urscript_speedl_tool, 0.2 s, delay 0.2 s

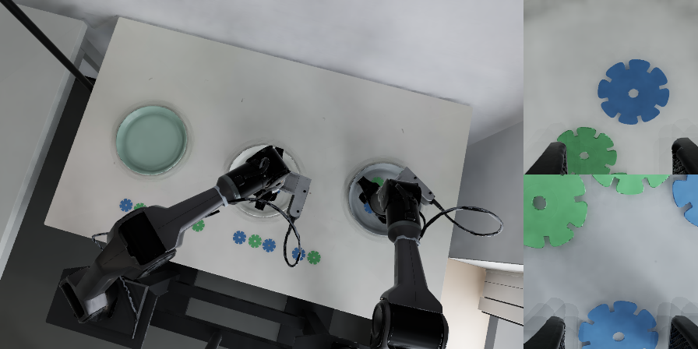R 261 963 80, -1 100 0, 68 1 -74, 43. L 6 939 135, 0 100 2, -33 2 -94, 43. Camera 986, -1 99 16, 100 1 0

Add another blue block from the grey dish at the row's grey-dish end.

speedl(in_tool([0.000, 0.001, 0.002, 0.00, 0.00, 0.00]), a=5) # right
rq_move(138) # right
speedl(in_tool([0.000, 0.001, 0.000, 0.00, 0.00, 0.00]), a=5) # left
rq_move(138) # left
